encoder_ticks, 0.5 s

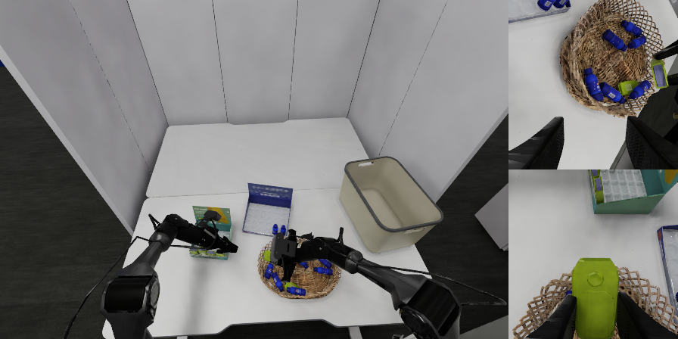R joints 34 93 -56 38 29 -71, 290 -22 173, 27 58 -77, 95 -26 14, 31. L joints -2 102 -67 -53 68 57, 330 128 186, 0 -74 -67, -59 -55 60, 47. Camera -90 43 994, 70 -1 -72, -5 -100 -3
2435,3109,1406,2484,2376,1245,31,2027,3211,1284,1443,2827,2691,47

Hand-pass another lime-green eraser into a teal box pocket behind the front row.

2455,3137,1422,2622,2308,1049,0,1957,3215,1366,1264,2826,2577,48
